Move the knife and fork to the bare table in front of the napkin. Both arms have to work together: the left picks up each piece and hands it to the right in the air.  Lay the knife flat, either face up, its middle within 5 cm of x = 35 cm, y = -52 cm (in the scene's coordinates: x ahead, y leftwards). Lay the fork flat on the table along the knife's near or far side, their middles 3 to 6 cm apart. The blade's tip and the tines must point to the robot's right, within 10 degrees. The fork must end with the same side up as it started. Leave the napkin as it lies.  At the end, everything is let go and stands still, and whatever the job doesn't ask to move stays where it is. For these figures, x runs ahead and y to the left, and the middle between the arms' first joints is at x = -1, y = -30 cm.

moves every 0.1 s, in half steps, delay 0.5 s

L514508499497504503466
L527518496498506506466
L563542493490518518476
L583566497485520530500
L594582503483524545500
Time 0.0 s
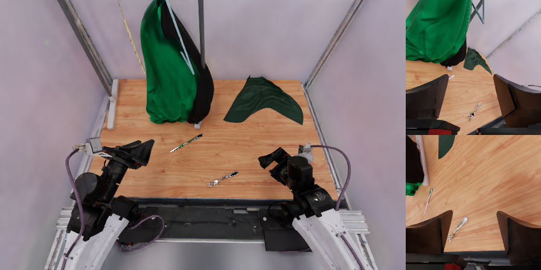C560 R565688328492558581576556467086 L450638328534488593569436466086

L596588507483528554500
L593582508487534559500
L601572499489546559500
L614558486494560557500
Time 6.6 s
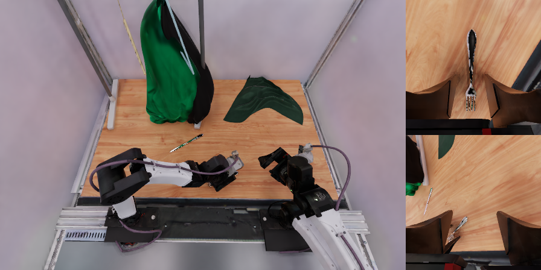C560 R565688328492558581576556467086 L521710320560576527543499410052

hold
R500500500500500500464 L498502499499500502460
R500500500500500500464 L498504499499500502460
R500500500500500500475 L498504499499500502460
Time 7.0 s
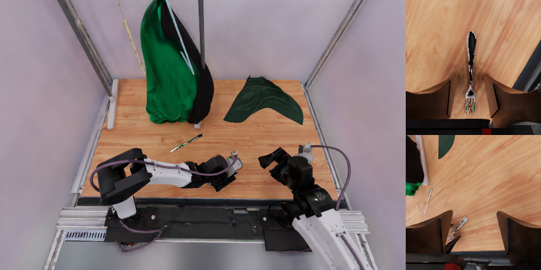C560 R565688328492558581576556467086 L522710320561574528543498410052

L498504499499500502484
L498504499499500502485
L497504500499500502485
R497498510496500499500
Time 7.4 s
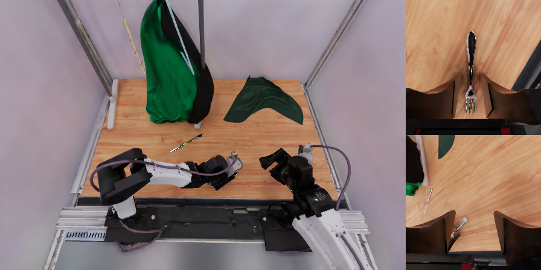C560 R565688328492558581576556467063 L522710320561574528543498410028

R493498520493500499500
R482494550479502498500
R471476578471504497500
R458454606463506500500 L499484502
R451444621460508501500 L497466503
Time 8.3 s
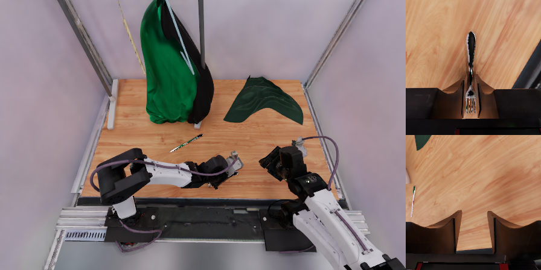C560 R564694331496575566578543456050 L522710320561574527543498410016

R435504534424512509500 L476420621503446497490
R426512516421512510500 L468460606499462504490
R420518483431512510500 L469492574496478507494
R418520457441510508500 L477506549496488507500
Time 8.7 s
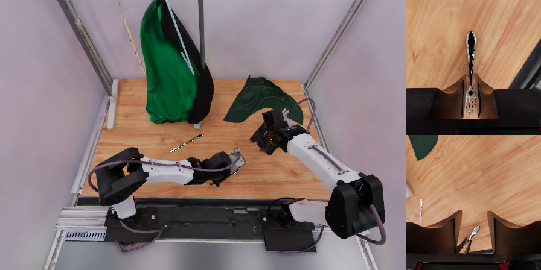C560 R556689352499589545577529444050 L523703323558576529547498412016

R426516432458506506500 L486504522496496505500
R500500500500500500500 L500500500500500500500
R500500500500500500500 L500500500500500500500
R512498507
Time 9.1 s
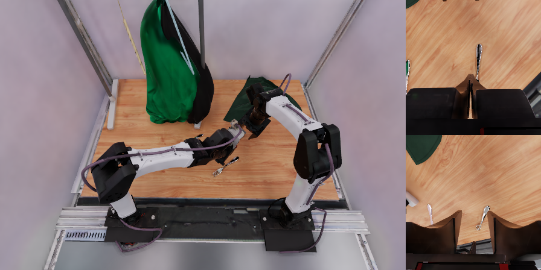C560 R545691365497599515574512433050 L523688341553572545566498425000

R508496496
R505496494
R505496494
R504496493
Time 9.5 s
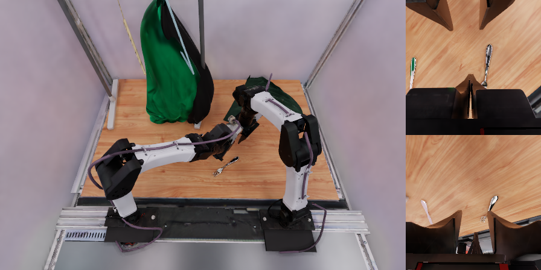C560 R536696362494600499573504432050 L521691345549575545569499427000

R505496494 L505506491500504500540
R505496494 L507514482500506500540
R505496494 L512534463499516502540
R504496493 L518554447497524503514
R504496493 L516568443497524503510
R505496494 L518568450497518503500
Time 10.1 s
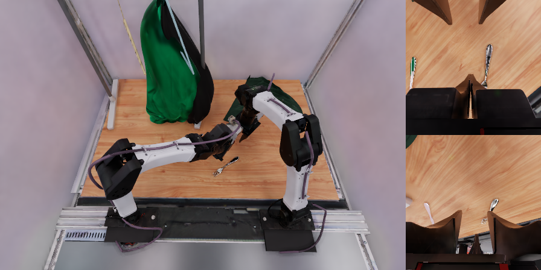C560 R537696363494600501573505431050 L521691345548575545569499427004

R505496494 L513550469500510500500
R505496494 L513530485501504496500
R505496494 L509514492502502494500
R505496494 L505506497
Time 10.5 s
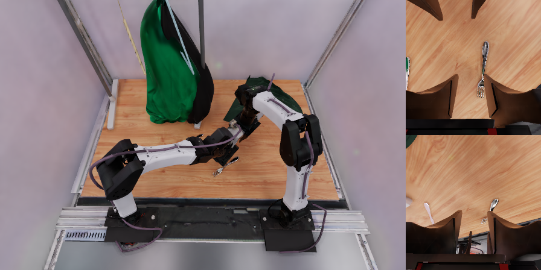C560 R537696363494600501573505431050 L522695341550576542565499424050

R505496494 L504506495
R504496495 L501508493
R504496495 L498508493
R503496497 L498510493
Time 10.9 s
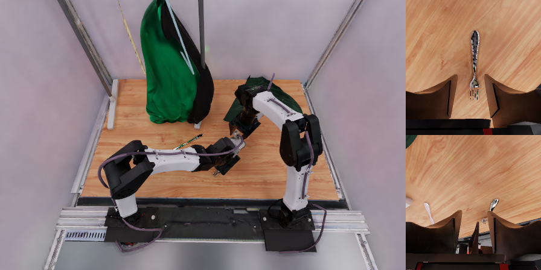C560 R537696363494600501573505431050 L524702336551577538561499420051

R503496497 L498510493
R503496497 L498510493
R503496497 L498510493
R503496497 L496510492
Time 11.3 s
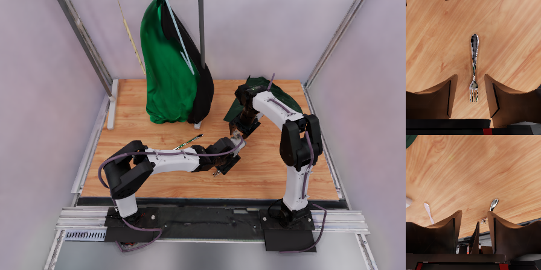C560 R537696363494600501573505431050 L524702336552576539560499420051

R501496498 L498508493
R501496498 L500506494
R501496498 L501502496
R501496498 L501502496
R501496498 L501502496
R501496498 L501502496
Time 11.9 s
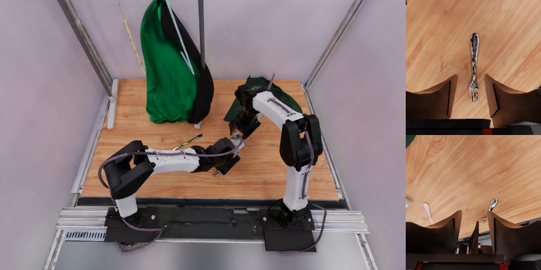C560 R537696363495600500573504431050 L524703336552576539560499420051

R500496500 L500502497
R500496500
R499496502
R499496502
R499496502
R499496502
R500496503
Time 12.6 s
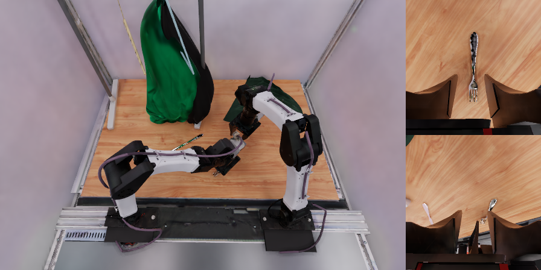C560 R538696362495600500573503431050 L524703336552576539560499420051

R500496503
R500496503
R499496502
R501496498 L501506498
R504494495498500499500 L501512496
R506494492 L501514496
R505494494 L501518496
R503496497 L503516497500500500500
R501496498 L503514500
R501496498 L503514500
R501496498 L504514501
R500496497 L502514501
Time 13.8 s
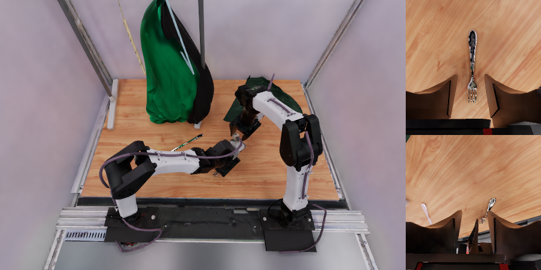C560 R538696362496600499573502431050 L524705335552576538560499420051

R500496497 L502514501
R500496497 L499516502
R501496498 L499512502
R501496498 L497514500
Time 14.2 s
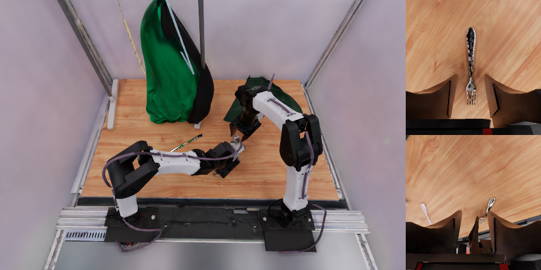C560 R538696362496600498573502431050 L524707334552577538559499419051

R501496498 L496514499
R500500500 L500500500
L500500500500500500500
hold
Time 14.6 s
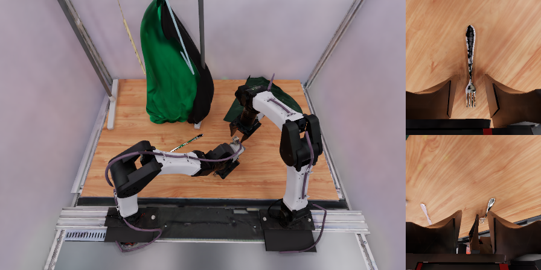C560 R538696362496600498573502431050 L524710334552576538559499419051

hold
L498502499499500502460
L498502499499500502460
L498502499499500502460
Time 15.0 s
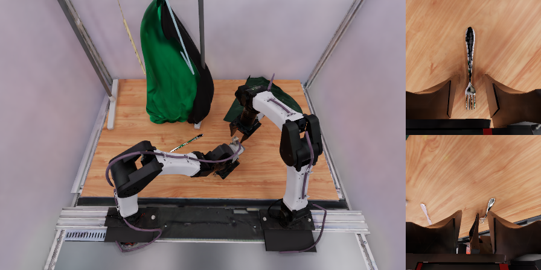C560 R538696362496600498573502431050 L525710334554575538559499419051

L497502500499500502485
L497502500499500502485
L497502500499500502485
hold
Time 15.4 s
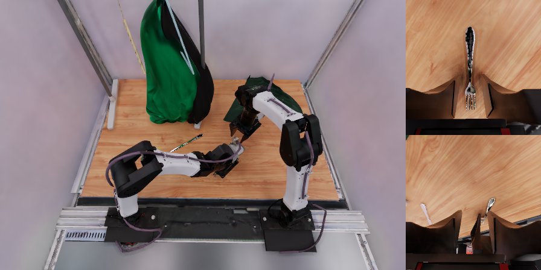C560 R538696362496600498573502431050 L525710334554575538559499419028

hold
hold
hold
hold
hold
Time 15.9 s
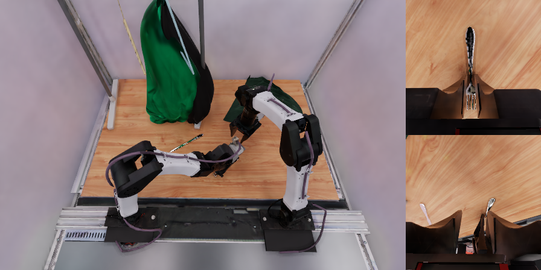C560 R538696361496600498573502432050 L525710334554575538559499419015

L498492499
L498484499
L496458502500498500490
L495434506500494500490
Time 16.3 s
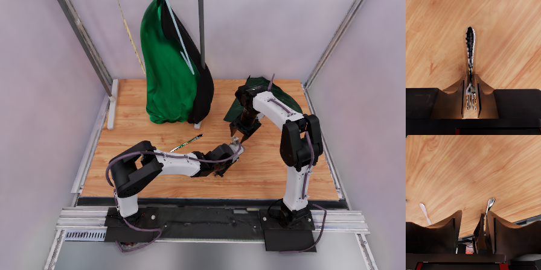C560 R538696361496600498573502432050 L525710334554575538559498419015

L487408512500486500490
L486386522503478497490
L485380537506476492490
L476388547506474492490
L467414551507478495490
L463432553505484497490
R492500494497502500500 L472444542507488495490
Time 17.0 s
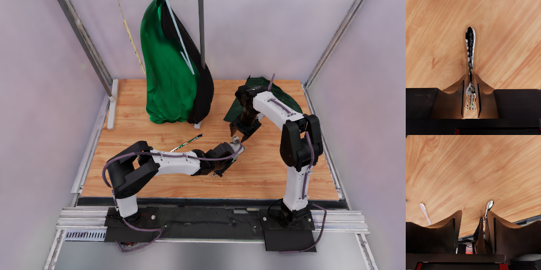C560 R538696361496600498573502432050 L523707333550578536560499420016

R485500487 L483448533508492494490
R468498473494502500500 L498446524511496491490
R453496460493504502500 L506446521511498491490
R445494454492506504500 L507448519512498489490
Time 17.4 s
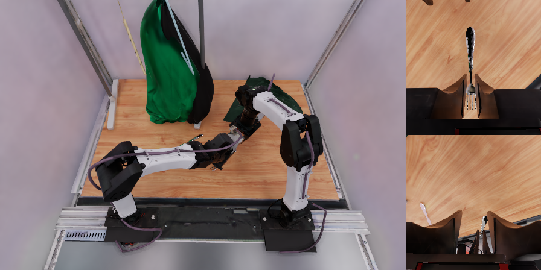C560 R538696361496600498573502432050 L520696337548578540566498425016

R448492453492506504500 L507448519512498489490
R462492465493508505500 L509448521512498489490
R471494473493508505500 L509448521510498488490
R480496480493508505500 L509448521512498489490
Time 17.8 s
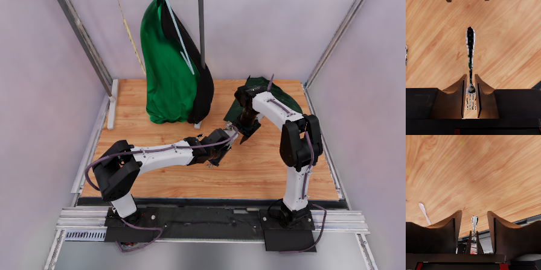C560 R537696360496600497573501432050 L516695339545580540569498427016

R485496487493506505500 L509448521512498489490
R486496488495506503500 L509448521512498489490
R488496490495504503500 L509448521512498489490
R488496490495504503500 L509448521512498489490
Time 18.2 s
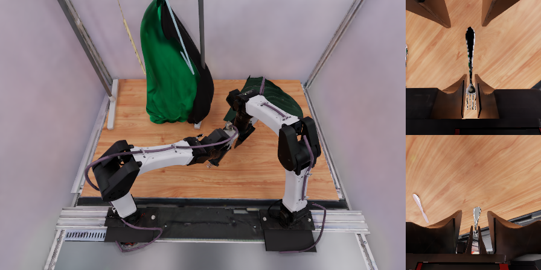C560 R531696355496600496573500432050 L516695339545580540569498427016

R489496488495502503500 L509452521509498489490
R489496488495502503500 L506464518509498492490
R489496488495502503500 L501486511
R489496488495502503500 L499502504
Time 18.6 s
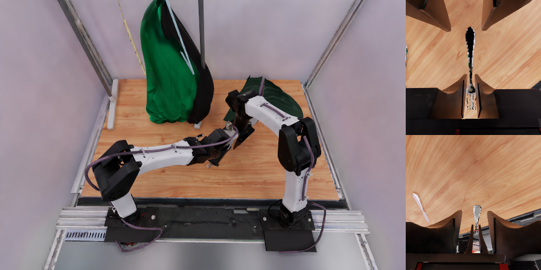C560 R530696354496600496572500430050 L516695339545580540569498427016

R489496488495502503500 L499506504
R491496489495502503500 L499506504
R492498491 L499506504
R495498496 L499506504
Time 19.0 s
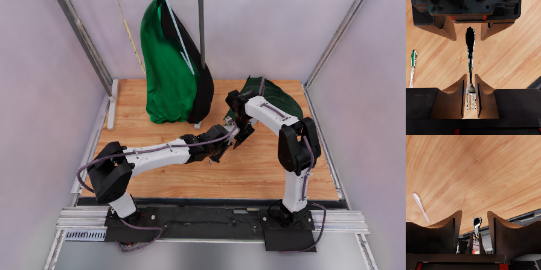C560 R530696354496600496572500430050 L518688341549576544569498427016

L500506503
L499506502
L499506502
L500506500
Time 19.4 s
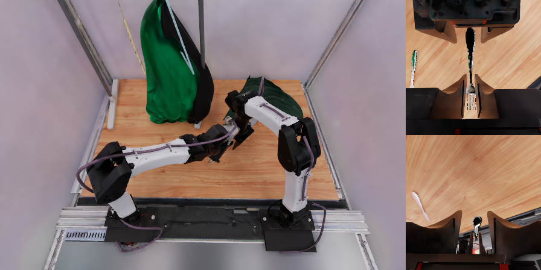C560 R529696353495600495571500430050 L518688342549575544569498427016

L500506500
L500506500
L500506500
L500506500
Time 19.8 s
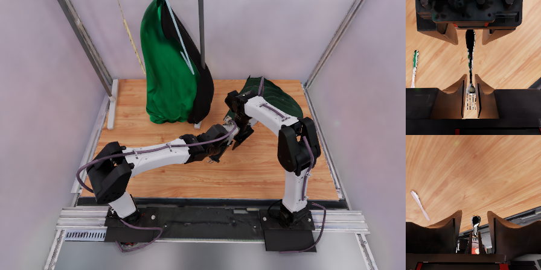C560 R529695353494600494571500430050 L517688342548575545569498428016

L500506500
L498506499
L498508499
L497508497
L497508497
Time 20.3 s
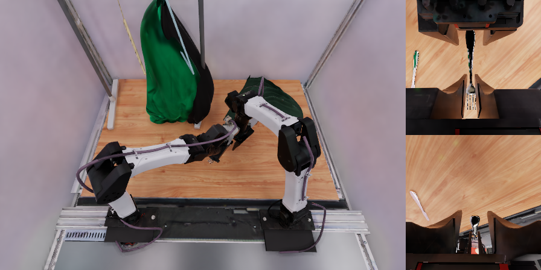C560 R529695352495600493571499430050 L517688342549575545569499428016

R499494502502500501460 L497508497
R500488500500500500460 L497508497
R500490500500500500463 L497510497
R500490500500500500485 L498508496
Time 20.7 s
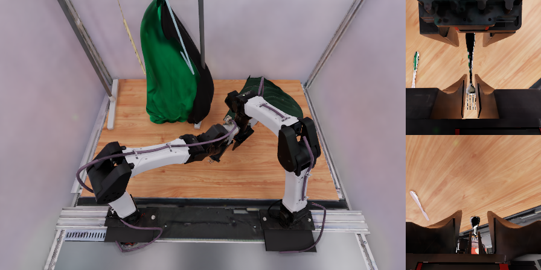C560 R529695352495600493571499430050 L518688342549575545569498428016

R498492499500500500486 L497510495
R498492499500500503486 L495510493
R498492499 L495512493
R497494497 L495512493
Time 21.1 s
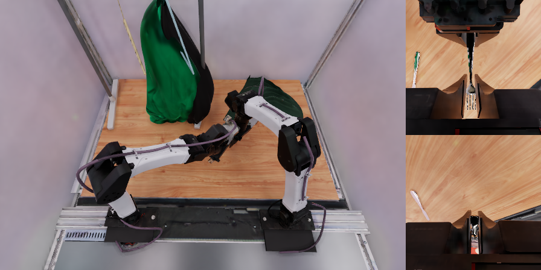C560 R529695353495600494571499430015 L518688343549574546569499428016

R497494497 L495512493
R497494497 L495510493
R497494497 L495512493
R497494497 L495512493
R497494497 L495512493
R497494497 L495512493
R498494499 L495510493
R497494497 L495510493
R498494499 L495510493
R498494499 L495510493
R497494497 L495510493
R497494497 L495510493
R498494499 L497510495
R497494497 L495510493
R497494497 L495510493
R497494497 L495510493
R497494497 L495510493
R497494497 L495510493
R497494497 L495510493
R497494497 L495510493
R497494497 L495510493
R497494497 L495510493495500503537
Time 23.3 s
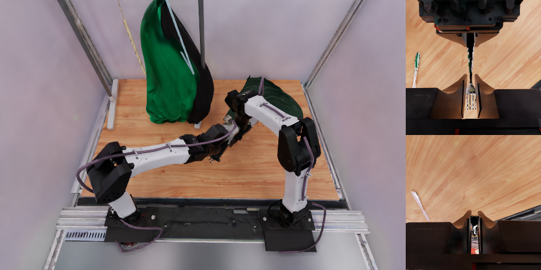C560 R529695353496600494571499430015 L518687343549574546569499428016

R497494497 L497508495495500503537
R498496499 L495508496496500505533
R509508502500500494490 L504498501
R512518505498500490490 L509494505
R513520506499500489490 L510492506
R512522507499500489490 L510492506
R512522510501500490490 L505478504
R512522510501500490490 L500464500
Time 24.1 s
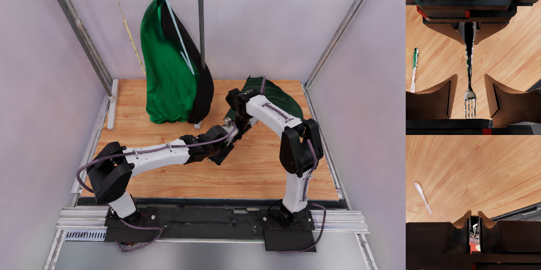C560 R527691352490599494571503429015 L516689342547576544569500428052

R512522510501500490490 L467448514501504496500
R512522510502500488490 L436428530504508493500
R524522509502494488490 L405436563505514491500
R535522508501488490490 L387460588506522492500
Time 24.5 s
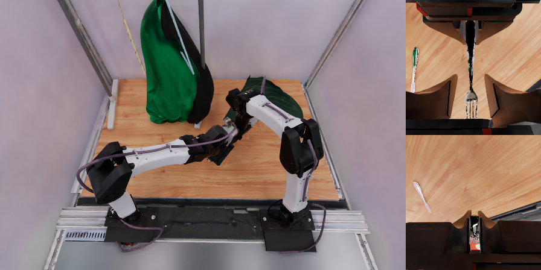C560 R527691351490599493571502429015 L516690341546577544569500428052

R564528499500454484490 L381502601508528499500
R599536482498422475490 L366534615513528506500
R630542463493386465490 L362560608517524514500
R656548446488362456482 L357586604518518523500
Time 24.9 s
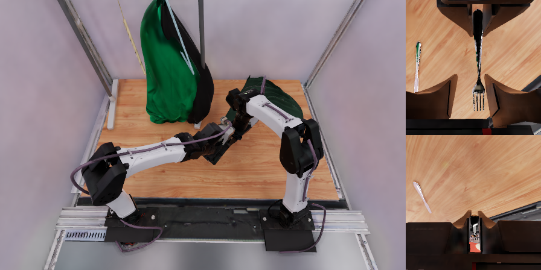C560 R526691352488599494570504429015 L510688342547579540568497427052

R675556435483350446477 L366598594518506528500
R680560426478340442473 L377596587520498530500
R667556426475330442471 L409562580525494523500
R626546465483336462487 L467522558524504509500
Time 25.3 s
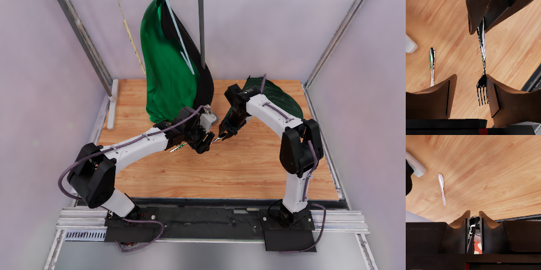C560 R520688360476597506574522436021 L500686351563572529554485417054

R596540507494346476486 L504494542523508501500
R581536529499354483486 L512488536517508499500
R565536544500358484490 L510488529514504499500
R554540554500362484490 L511488525511504499500
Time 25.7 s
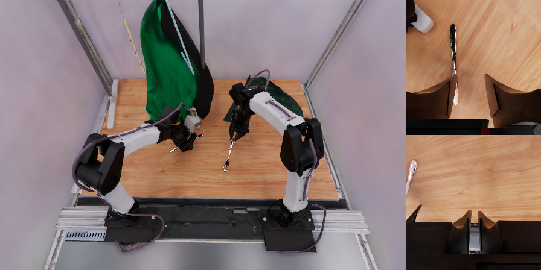C560 R534691355488599499598512485014 L481702360556579526554489416053

R540544565500364484490 L511486525513502498500
R525546573502364486490 L511486525511502496500
R511554583502378488490 L508488525510502498500
R504560592503392490490 L509488523510502498500
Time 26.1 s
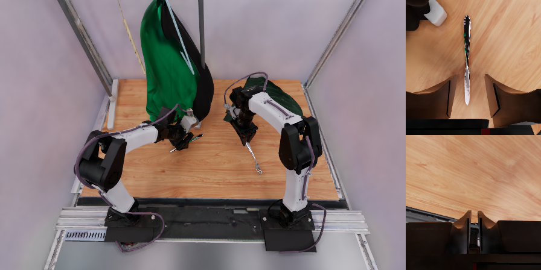C560 R546693354499600493584505553014 L478705363554579529553495415053

R498574590505426491490 L510488522510502498500
R497586581503454490490 L510488522510502498500
R498576561503476490490 L509488523510502498500
R498568548504486493490 L509488523510502498500
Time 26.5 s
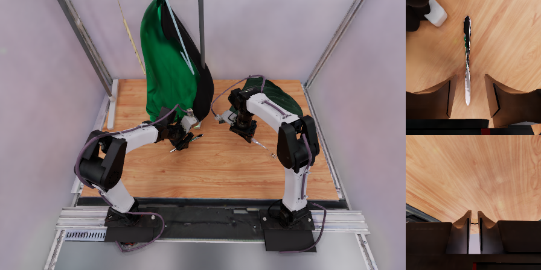C560 R551696359505600493538504592014 L478705363554579529552495415053

R502554535505492494490 L509488523510502498500
R501546530507494495490 L510488522510502498500
R504546527505494494490 L509488523510502498500
R506550521502496494490 L509488521510502498500
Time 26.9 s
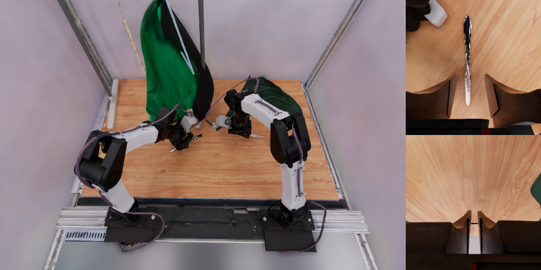C560 R550703368508600495505505600014 L478705363554579529552495415053

R508556515501496493490 L507488519508502499500
R508558512501496493490 L509488518507502498500
R509554511501496493490 L507490516507502498500
R510552506498496493490 L506488518507502498500
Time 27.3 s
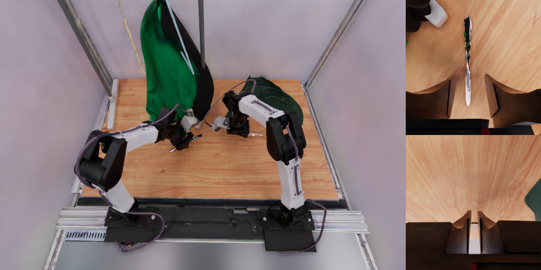C560 R549707371508600497502503600014 L478705363554579529552496415053

R513550503496496492490 L509490518507502498500
R513550500496496492490 L509490518507502498500
R513548500495498490490 L509488518507502498500
R513548500495498490490 L509488518507502498500
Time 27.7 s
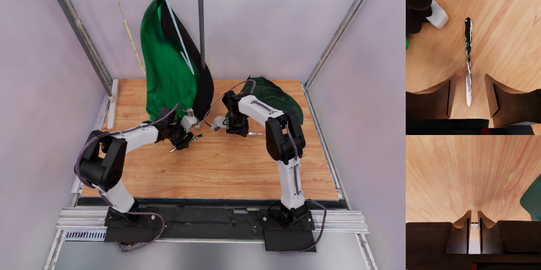C560 R548708373507600499501501600014 L478705364555578530552496415053

R513548500495498490490 L509488518507502498500
R513546500495498490490 L509488518507502498500
R513544500496498492490 L509488518507500498500
R513544500496498492490 L509488518507500498500
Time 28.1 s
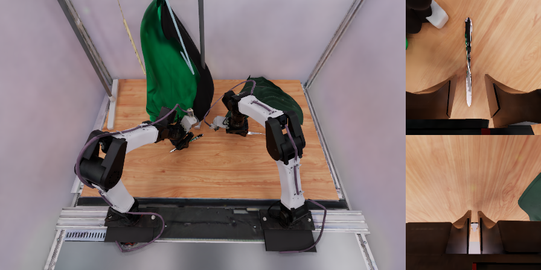C560 R548708373507600500501500600014 L478705364554578530552496415053

R513544500496498492490 L507488516507500498500
R513544500496498492490 L507488516507500498500
R513544500496498492490 L506488515506500500500
R514540499496498492490 L506488515
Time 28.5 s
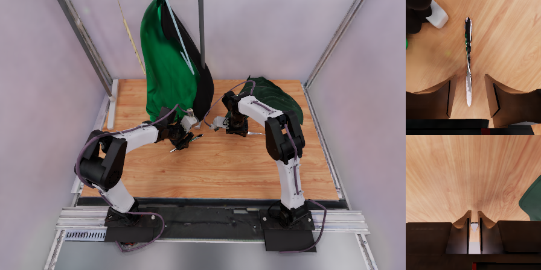C560 R548709373507600499501500600014 L478705364554578530552496415053

R510530498495498493490 L506490515
R506514500 L506488515
R504508501 L506488515
R506508500 L506488515
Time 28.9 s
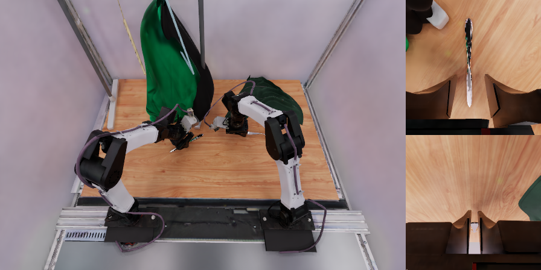C560 R548710374507600500501500600014 L478705364555578530552497415053

R504508501 L506488515
R506508500 L506488515
R504508501 L506488515
R504508501 L507488514
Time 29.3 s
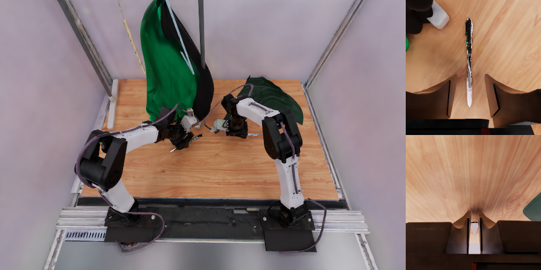C560 R549713373510599498500502600014 L478705364554578530552497415053

R504508501 L505492510
R504508501 L503496505
R504508501
R504508501
R504508501 L502498501
R504508501 L503498503
R503504500498500499518 L503502503
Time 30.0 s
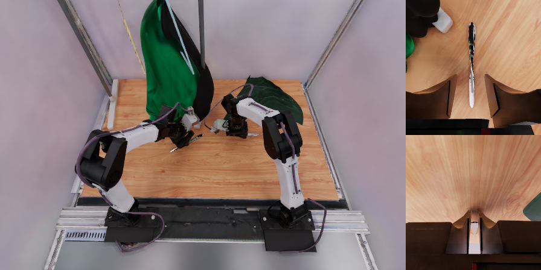C560 R549713373510599498500502600014 L478703366555578532552498415053

R502502501500500500518 L503510503
R502500501500500500517 L506512502
L506516502
L506518500
L505518497
R500500500 L500500500
L500500500
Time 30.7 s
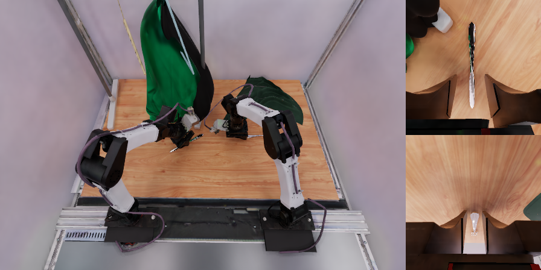C560 R549713373510599498500502600030 L478704366554578532552498415053

hold
hold
L500506497
L501512496
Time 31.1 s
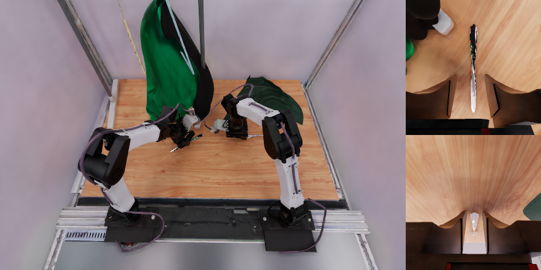C560 R549713373510599498500502600031 L479706367555577532552499414053

L502514494
L502518494498498499500
L504518493
L505520491
L503526487
L501532483
